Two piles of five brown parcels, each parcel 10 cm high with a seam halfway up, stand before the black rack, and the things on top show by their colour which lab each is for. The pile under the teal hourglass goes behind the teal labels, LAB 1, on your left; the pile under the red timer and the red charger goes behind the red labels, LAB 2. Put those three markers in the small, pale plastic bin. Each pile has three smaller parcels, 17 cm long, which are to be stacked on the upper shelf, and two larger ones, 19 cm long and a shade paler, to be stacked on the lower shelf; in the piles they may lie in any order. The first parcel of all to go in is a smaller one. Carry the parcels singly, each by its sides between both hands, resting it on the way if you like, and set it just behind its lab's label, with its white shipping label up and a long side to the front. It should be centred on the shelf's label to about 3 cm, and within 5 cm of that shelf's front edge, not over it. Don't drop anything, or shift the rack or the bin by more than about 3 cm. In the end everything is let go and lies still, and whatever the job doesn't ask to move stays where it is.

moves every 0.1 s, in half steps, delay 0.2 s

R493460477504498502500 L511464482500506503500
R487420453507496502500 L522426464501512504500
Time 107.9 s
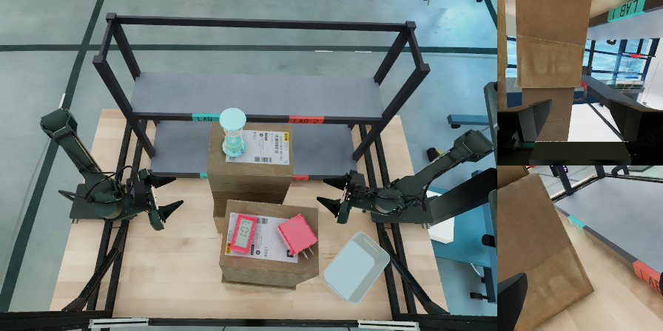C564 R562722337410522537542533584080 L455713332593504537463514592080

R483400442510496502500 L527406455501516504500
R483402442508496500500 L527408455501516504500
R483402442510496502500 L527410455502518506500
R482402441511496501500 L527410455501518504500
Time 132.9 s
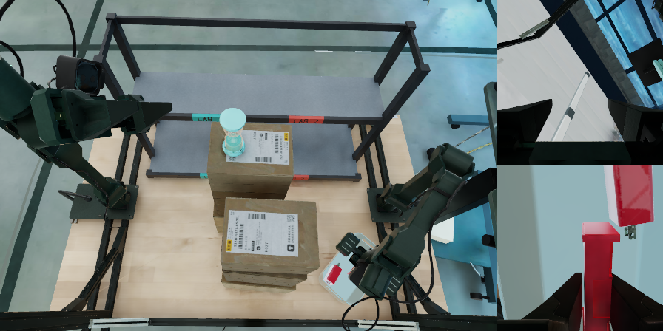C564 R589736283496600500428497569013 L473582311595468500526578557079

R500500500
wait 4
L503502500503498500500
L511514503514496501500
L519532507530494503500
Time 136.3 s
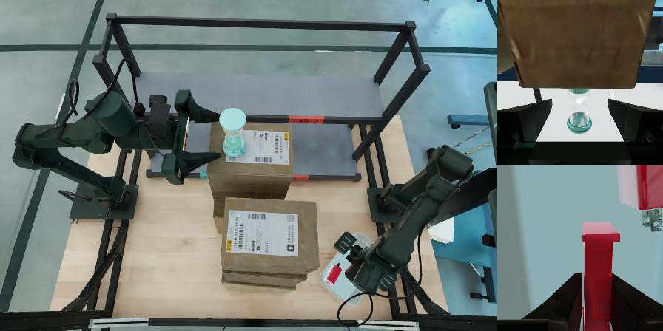C564 R590749285496600500428497570013 L492627327599487493507500600079

R500508500 L531500499
R501508501 L533502498
R501506499 L526500499
R500504500500500500514 L513500499500500500460
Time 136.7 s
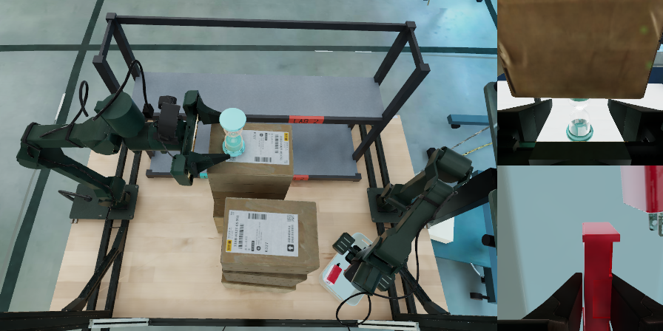C564 R590751285496600500428497570013 L498627327599487493507500600079

R500500497500500500514 L503500500500500500460
R500500500500500500511 L500502500500500500460
L500500500500500500469
L501500499500500500481
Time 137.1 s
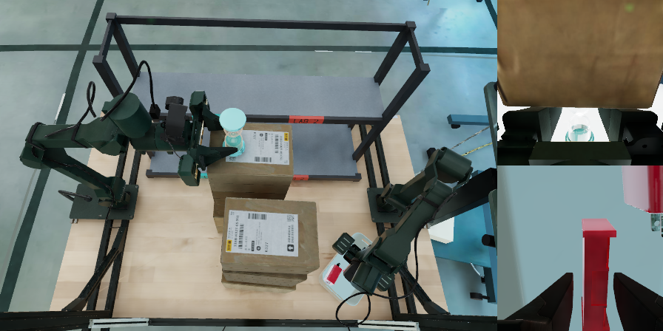C564 R590751285496600500428497570025 L499627327599487493507500600037

L500500500500500500484
L500500500500500500484
L501500499500500500484
R500478500 L487484501
R500456500 L476470503
R500462500 L478472496491508508490
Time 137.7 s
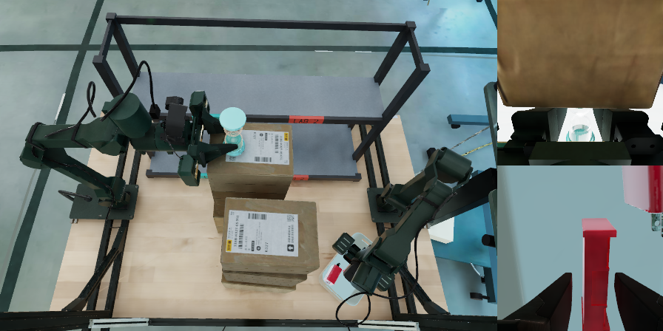C564 R590750285496600500428497570025 L499626327599487493507500600035

R500480500 L491486490481514517490
R499488499 L495492486473518521490
R500490500 L496494487475516523490
R500490497 L496492487475516523490
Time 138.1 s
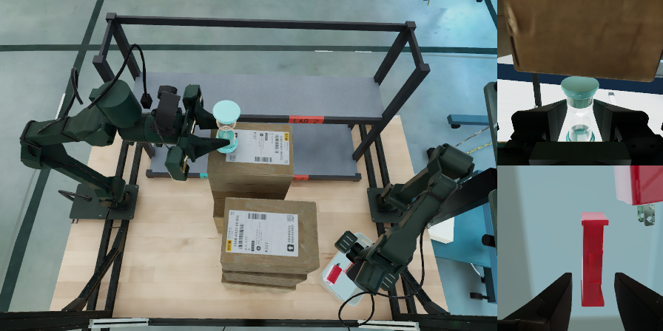C564 R590744285496600500428497570025 L496622325599495487513511598035

R499488499 L498496486476516524490
R500492500 L498496489480512520490
R500496500 L498500491486508515490
L498502494491506511490
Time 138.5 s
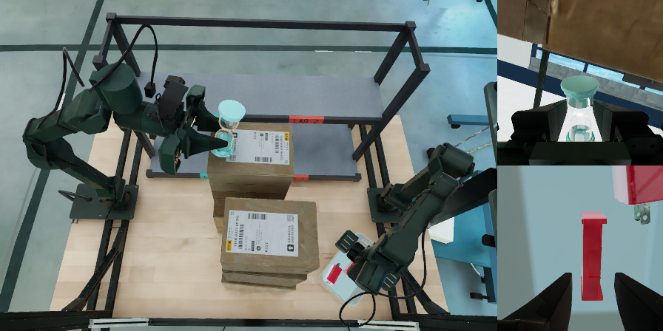C564 R590743285496600500428497570025 L495621322597508476520530593035

R499498499 L498500494492504509490
L498500494491504511490
L499500496494502505490
R500494500 L496496493491506511490
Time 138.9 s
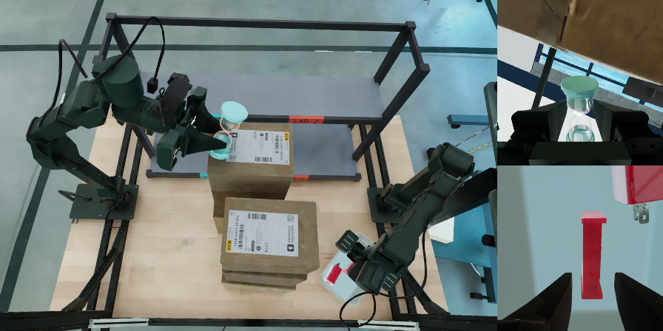C564 R590742285496600500428497570025 L494621321595513473520537591035

R500488500 L496494487485508519490
R500492500 L495494491488506513490
L499498496496502504490
hold
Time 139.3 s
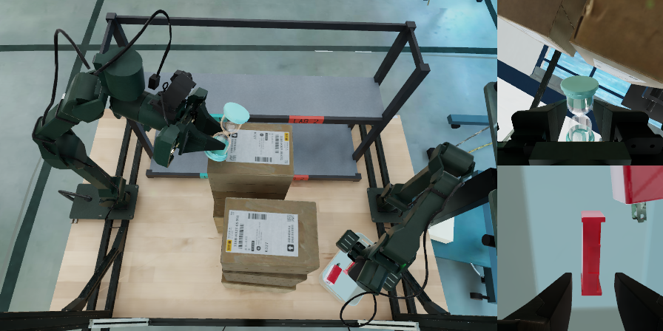C564 R590741285496600500428497570025 L493620319593519468520546586035

hold
hold
hold
R493460501491508508519
R484418501482514516519
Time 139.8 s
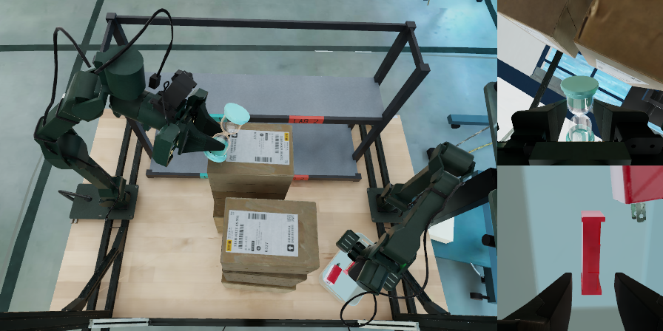C564 R590741285496600500428497570025 L494620319593519468520546587035

R471396504477518523529
R464398514479518524520
R458402522479516524530
R455406527480516523520
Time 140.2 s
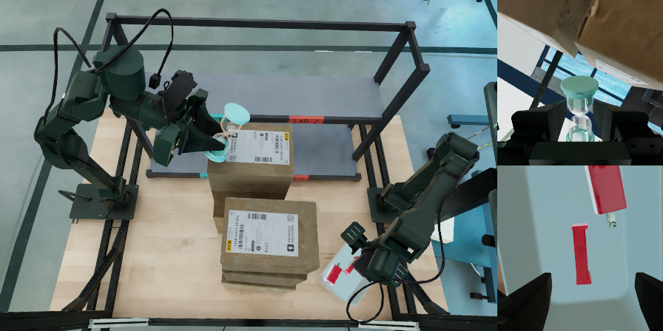C564 R585723286482598488436498577060 L494620319593519468520546587035

R452408530480514523511
R452406530482514524500
R450406531482514524500
R451406533482514524500
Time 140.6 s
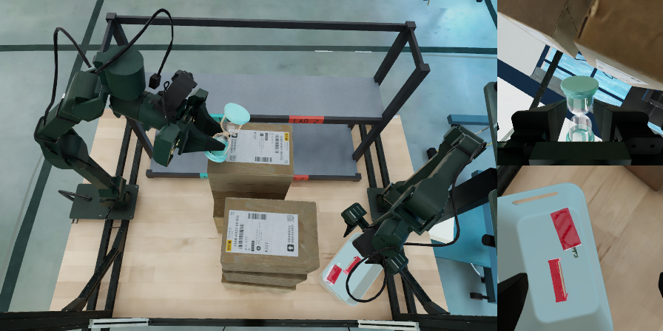C564 R575705292465591478445499584079 L494620319593519468520546587035

R450410534483514526500
R452408530483514526500
R453408531483514526500
R454406533484514527500
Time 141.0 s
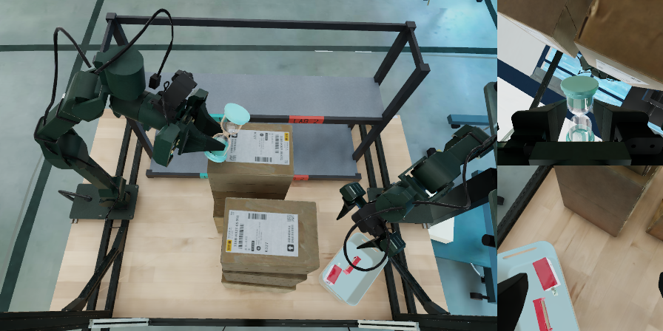C564 R565687298447580472454501589079 L494620319593519468520546587035

R453406534486516526500
R454406533486516526500
R454408533487514528500
R454406533487514528500
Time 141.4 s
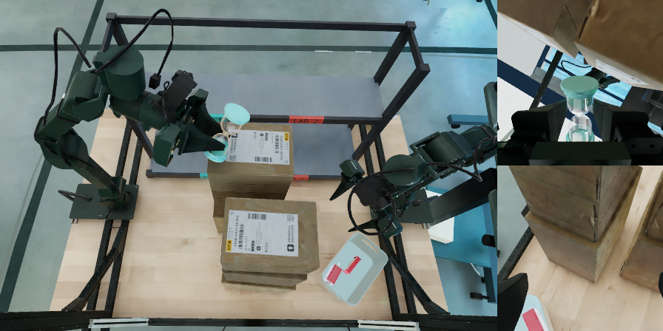C564 R557671304433568471462503593079 L494620319593519468520546587035

R453408534487514528500
R451408535487514528500
R447412534487514528500
R444414534488512529500
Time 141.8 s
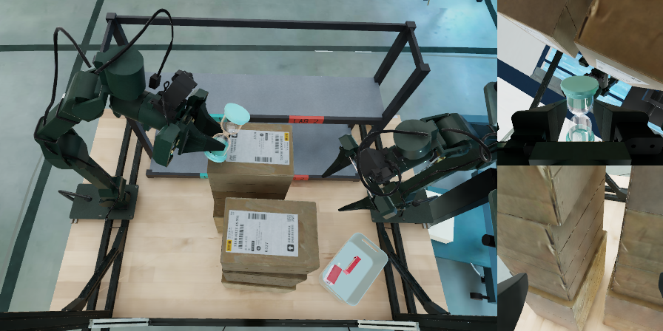C564 R546651312417549473472505596079 L494620319593519468520546587035

R439418533487512528500
R434420532487512528500
R430424530484510527500
R427426530484508527500
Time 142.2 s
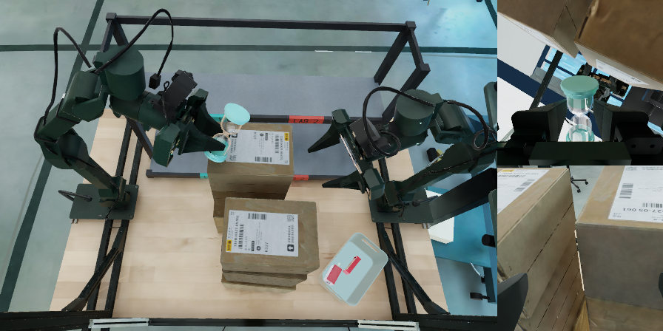C564 R533635319407529478480509598079 L494620319593519468520546587035

R423428531484508527500
R422432527481508527500
R421432525481506527500
R418434528479504527500
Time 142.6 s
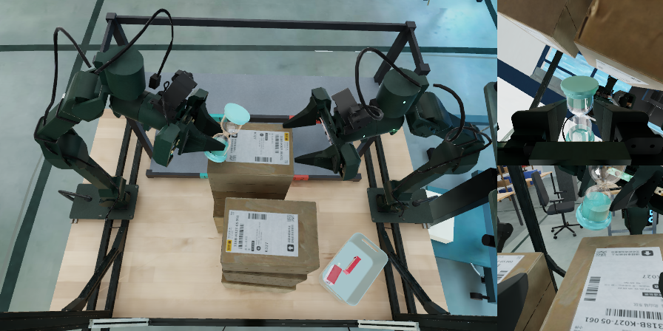C564 R517621325402509482483517597079 L494620319593519468520546587035

R452460516488502516500
R484488503496500504500
hold
hold
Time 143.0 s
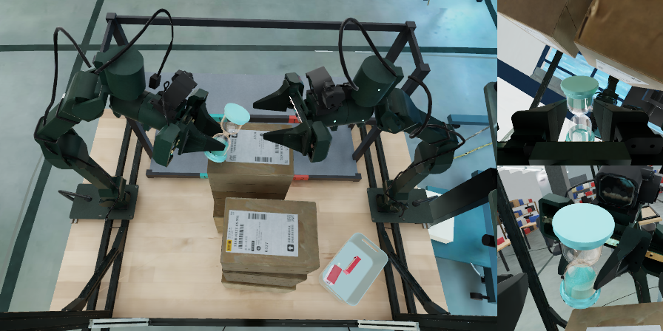C564 R507613327402496483483524595079 L494620319593519468520546587035

hold
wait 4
R489496499495500507500 L500504497
R475496496492500512500 L500508497499500501490
R469496493491500514500 L499508499
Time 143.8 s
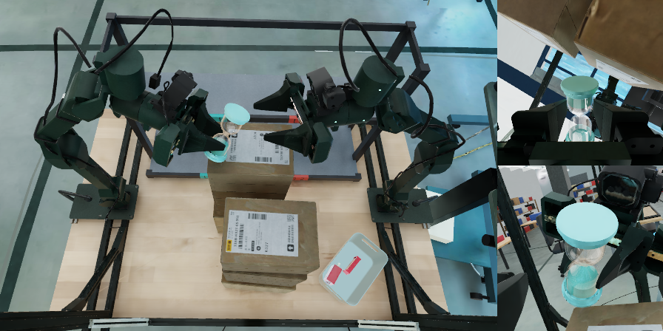C564 R506613328402495483482524595079 L494620319593519468520546587035

R478498496492502509500 L497506500499502501490
R480496496497500505500 L497504500
R475498496497500503500 L500506500499500501490
R472494496 L497506497
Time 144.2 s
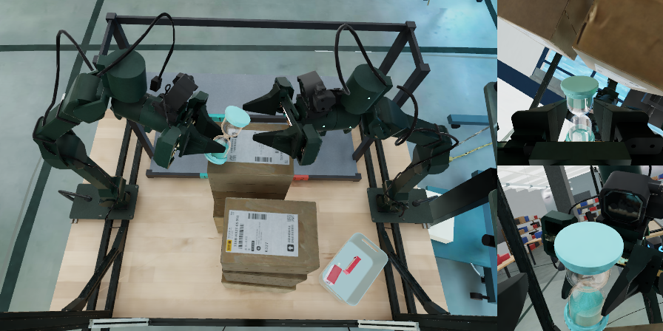C564 R501612326402487484481528594079 L494622319593520468520546586035

R469494495497500503500 L497504500499500501490
R471494494497500505500 L497504500498500504490
R476494494 L499504499
R489498497499500501460
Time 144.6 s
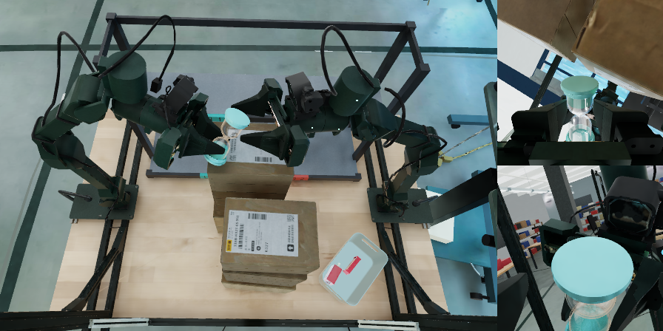C564 R496612325402485484480529594079 L493623319592521467520547586035

R497500500500500500460
R500500500500500500460
R500500500500500500474
R500500500500500500478
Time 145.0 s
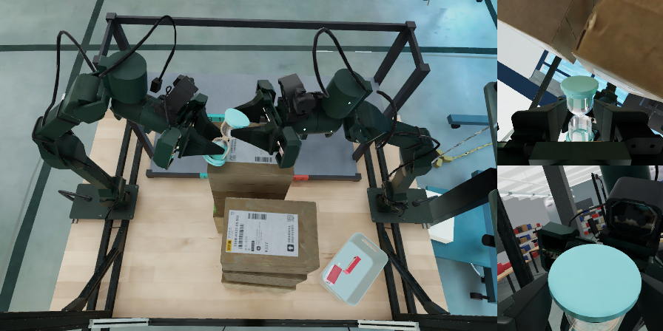C564 R493611325403484484480529594045 L493623319592522468519547586035

R500502500500500500478
R499502501500502500478
L500500500500500497518
L501502499500500500518
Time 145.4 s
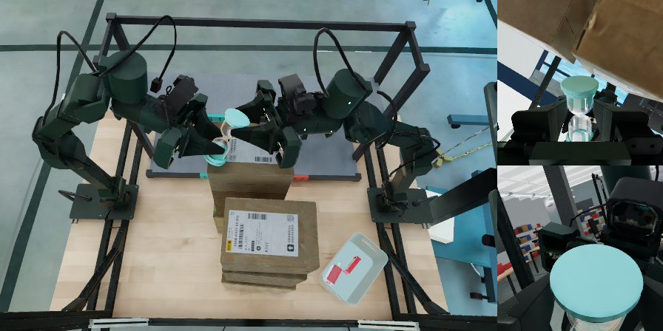C564 R493611325403483484480529594045 L493623319592522467519547586035

L501502499500500500515
hold
hold
hold
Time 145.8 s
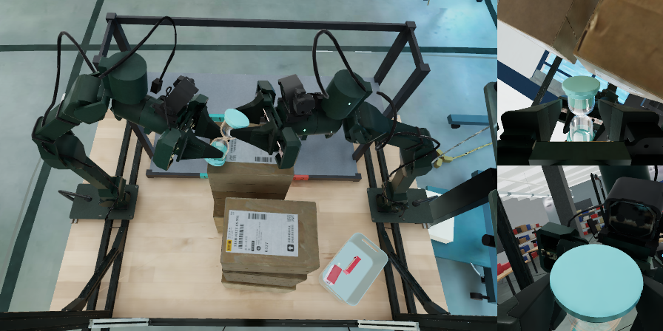C564 R493612325403484485480529594045 L493623318592521467520547586051

hold
R524482497 L474482501
R550466496 L452466503
R566452490493486504490 L457454503500500492500
R565452485485474508490 L481456503499498484500
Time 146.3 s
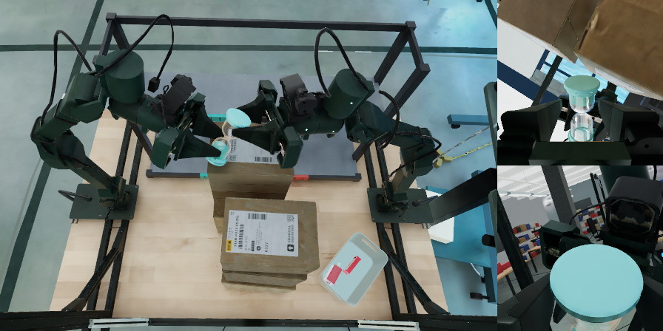C564 R497609325402484485481530594045 L489620319592521468519547586051

R562454479481466509490 L493456504498498480460
R561458478480466507490 L491454502498498480460
R562456479478468506490 L490454504500496479460
R561458481480468505490 L491456505500496479479
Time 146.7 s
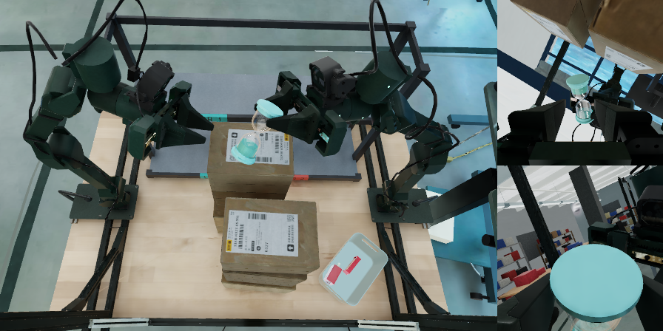C564 R508600321407477471464537585045 L486612319594511468524545586031

R561456481480468505490 L491456505500496479495
R562458479481466503490 L493456504500496482500
R561460481481466503490 L490456504500496482500
R561458481481466503490 L489454502500496479500
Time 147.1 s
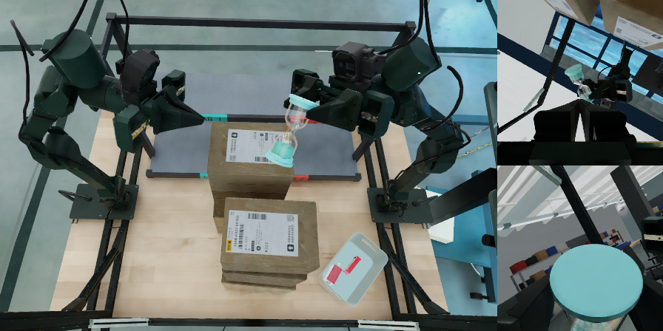C564 R521590317418467454443549566045 L484602320595496470529541586000

R558460481480468502490 L491458502500496479500
R559460482480468499490 L490456504501494480500
R556460485482468498490 L493460504501494483500
R553462485483468499490 L491460502501496483500
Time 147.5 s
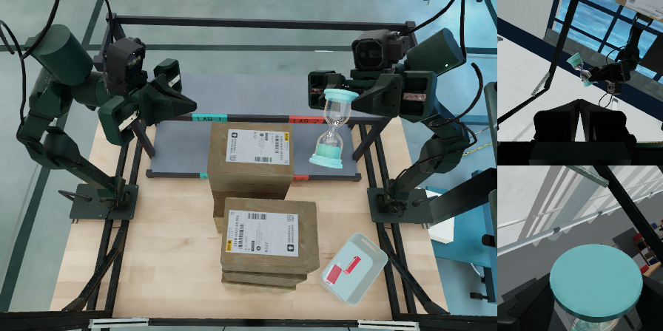C564 R533581312431458442429555544045 L483593321595483473531538587000

R530478489490482501490 L494476502501498489500
R509494498497494500490 L501494501
hold
hold
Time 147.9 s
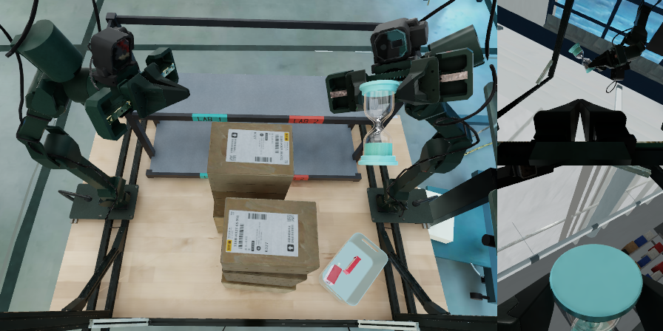C564 R540575310439453436424558529045 L482588321594476475533535588000

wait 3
R497502500
R498508494
R494518490503502497490
R491526484506502498490
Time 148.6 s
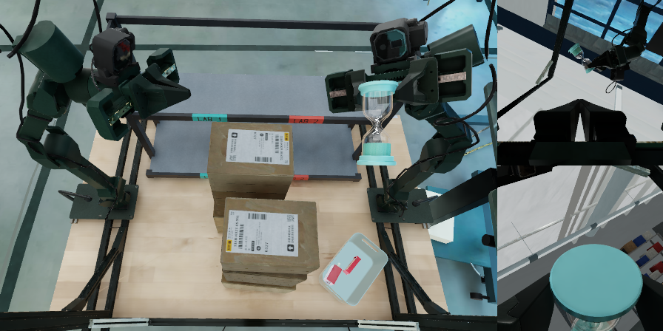C564 R540576310439453436424558529045 L482588321594476475533535588000

R491536478509502498490
R486548472510502496490
R488558465513502496490
R491568463514502498490
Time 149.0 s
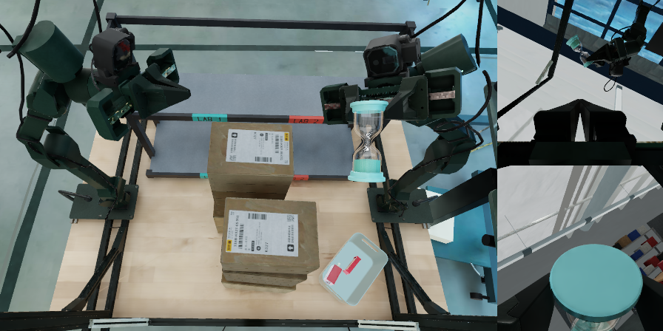C564 R538583305438458434426558533045 L482588321594475475533535588000

R494580457517502498490
R496590453520500498490
R504600451523500498490
R510610448526498499490
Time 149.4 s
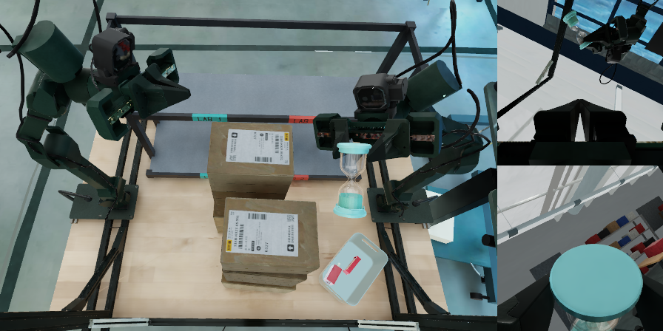C564 R537596298437466430427555539045 L482588321594475475533535588000

R516620446528498499490
R526630445528496499490
R533638447530494500490
R541644450532492503490
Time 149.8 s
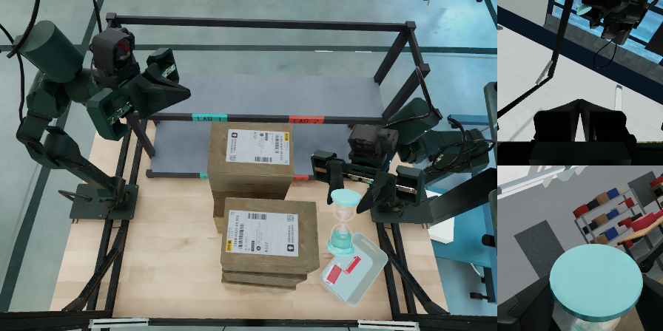C564 R541623286438482423426547548045 L482588321594475475532535588000

R548646455534490505490
R553652461535488503490
R560650465534486505490
R565648471532486506490
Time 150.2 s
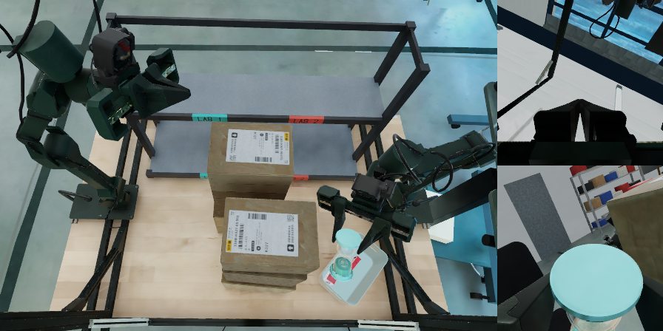C564 R551652276445500416421533552045 L482588321594475475532535588000

R565648477534486508490
R568640483532484509490
R566632490529482509490
R564624497527482506490
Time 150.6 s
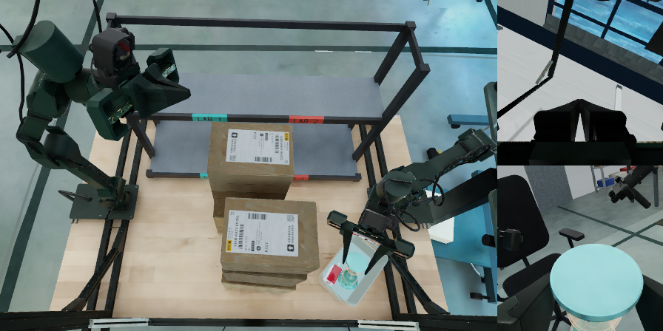C564 R563678272453515413415519549045 L482588321594475475532535588000

R559612501525484507490
R554598503521486508490
R547584504517488507490
R537566505515490505490
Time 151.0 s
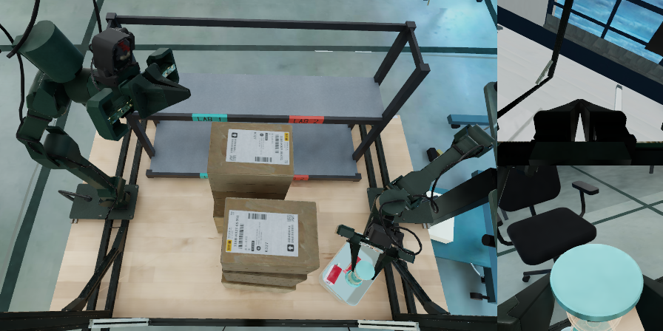C564 R578704271463530412408505540045 L482588321594475475532535588000

R528546504511492503490
R515528505507494502490
R505510503
hold
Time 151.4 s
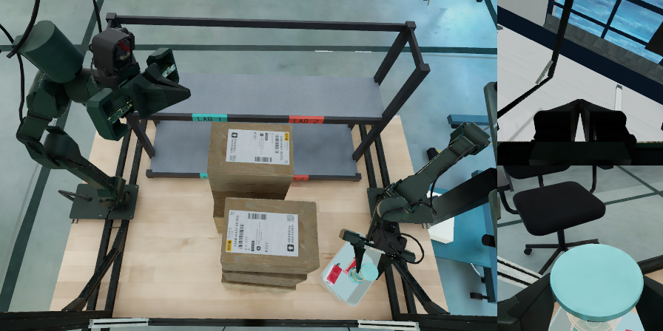C564 R583714272468536413406500535045 L482588321594475475532535588000

hold
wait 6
R496510496
R493522493
R494528490
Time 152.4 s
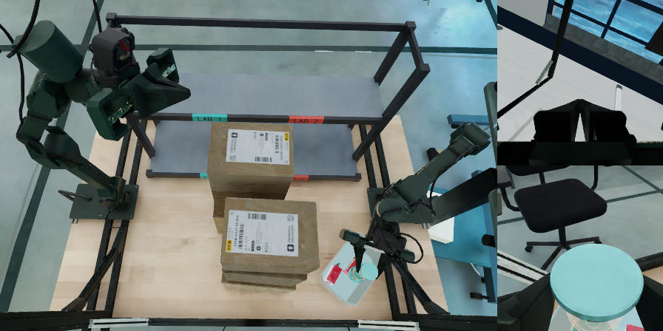C564 R583714272468537413406500534045 L482588321594475475532535588000

R492528488
R491528490
R492530491
R494528490
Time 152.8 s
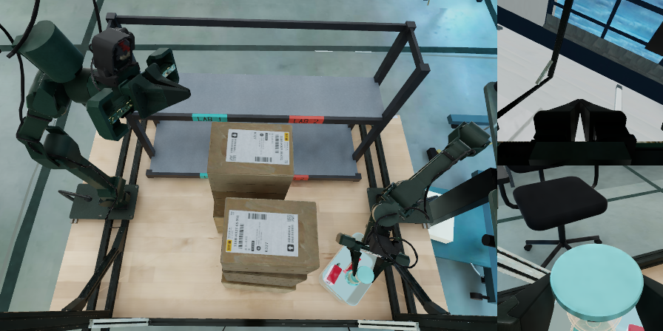C564 R582720270468536412406499534045 L482588321594475475532535588000

R494528490
R492526491
R492528491
R491526490
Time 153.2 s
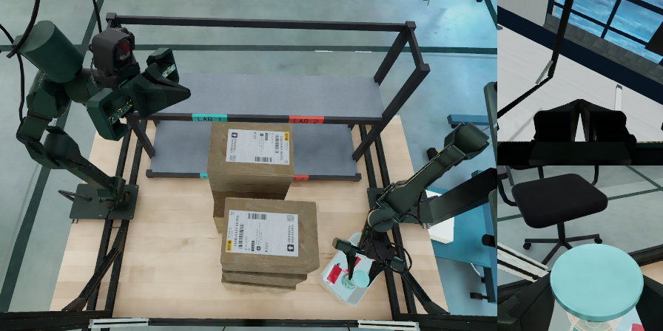C564 R581725269468537412406499534045 L482588321594475475532535588000

R492528491
R492528491
R495526491
R496522496
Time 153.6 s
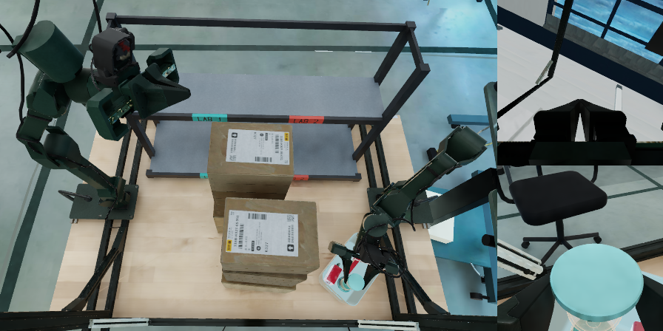C564 R579731267468537413406499534045 L482588321594475475532535588000

R499518499
R500510500500502500518
R500504500500500500518
R499502501500500500515
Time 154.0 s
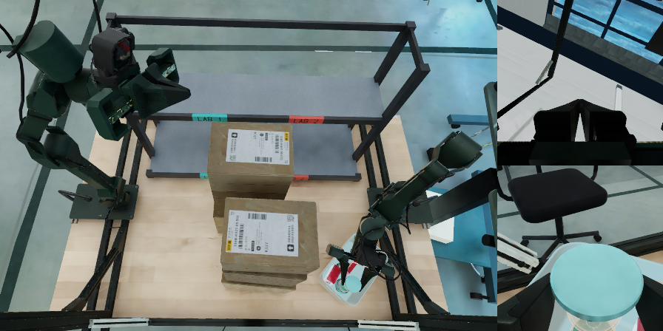C564 R579734266468536413406499534046 L482588321594475475532535588000

hold
hold
hold
hold
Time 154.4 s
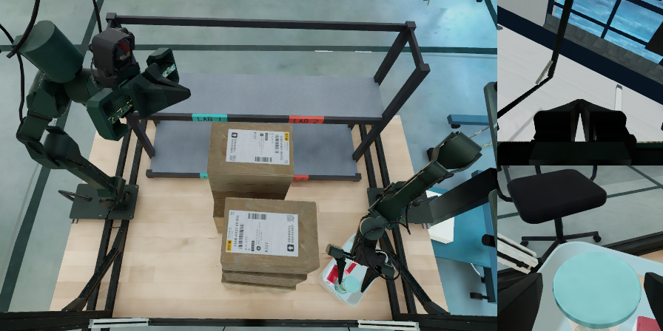C564 R579734266468536413406500534061 L482588321594475475532535588000

R500456500
R501410501
R486400526497514500480
R468408548494526502480
R458416559496532504467
R458416559497532503478
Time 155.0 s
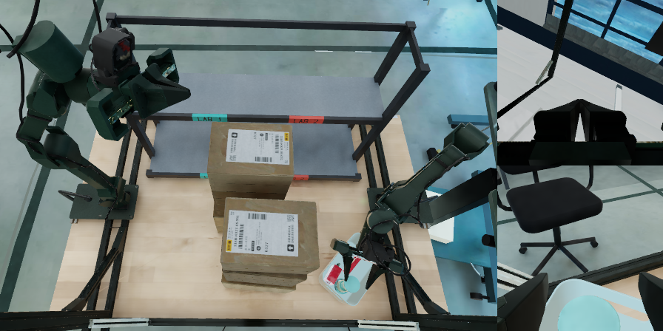C564 R575717270460535415409499542044 L482588321594475475532535588000

R460416560496532504466
R458418561496532504477
R457418560496532504490
R457418560496532504500
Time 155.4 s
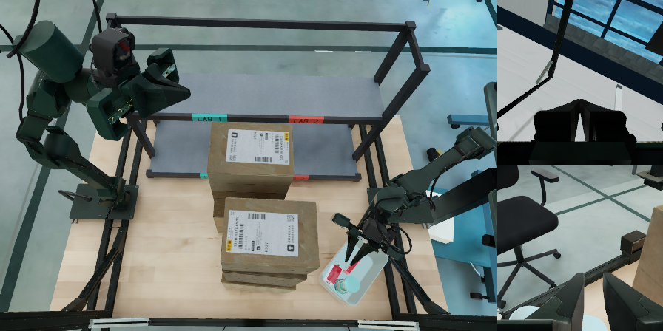C564 R567700282442531425421498561000 L482588321594475475532535588000

R455418561497532505500
R455420561497532505500
R455420561497532505500
R455420561497532503500
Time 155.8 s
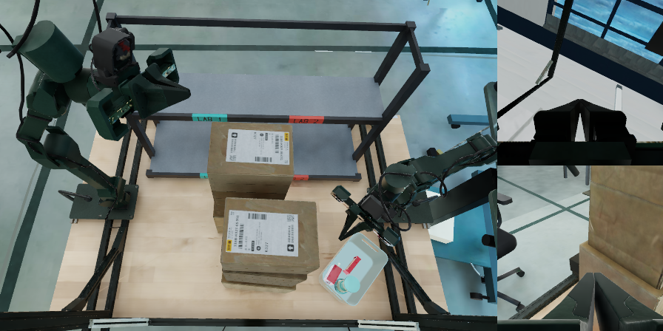C564 R558684294426527439436497577000 L482588321594475475532535588000

R454422560497532503500
R454420560497532505500
R453422561500532506500
R453422561498530504500
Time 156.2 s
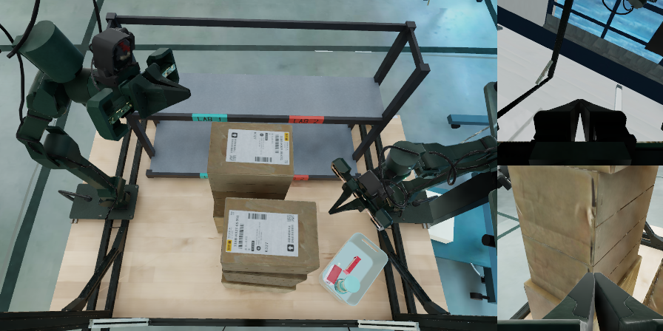C564 R549668306413524457455497589000 L482588321594475475532535588000

R451422560498530504500
R453422558498530504500
R451422560500530506500
R451422560500530506500
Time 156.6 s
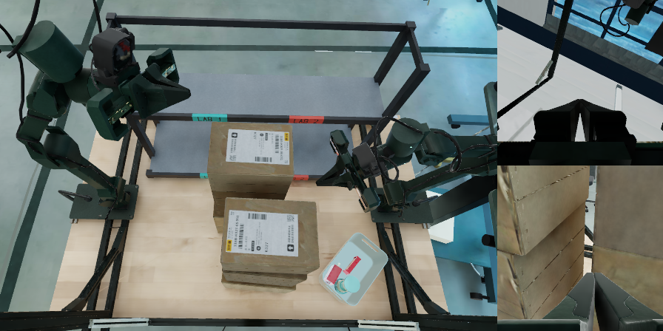C564 R539652318405521476474497597000 L482588321594475475532535588000

R470454535500516503500
R491484511
hold
hold
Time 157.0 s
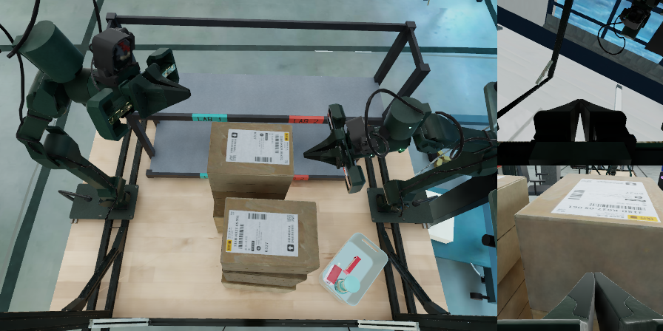C564 R532643326403519488487496599000 L482588321594475475532535588000

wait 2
L501504501501498501500
L510520502507492507500
L514540501515486514500
L521562503526480520500
